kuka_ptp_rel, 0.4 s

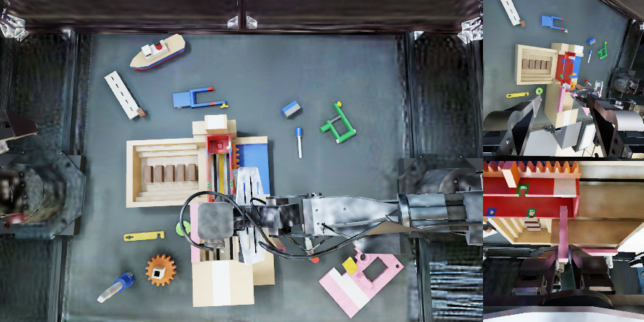R joints 3 7 17 -2 21 2, -33 43 168, -4 69 -72, -100 -6 -1, 11. L joints 14 -40 9 0 90 90, 59 255 393, 12 -49 -86, 19 -84 50, 61. Camera 0 1 699, 12 0 -99, 1 -100 0

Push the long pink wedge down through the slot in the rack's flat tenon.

R: PTP_REL {A1 -0.09, A2 -0.02, A3 2.60, A4 0.03, A5 -3.61, A6 -0.19}
R: GRIP(0.0)
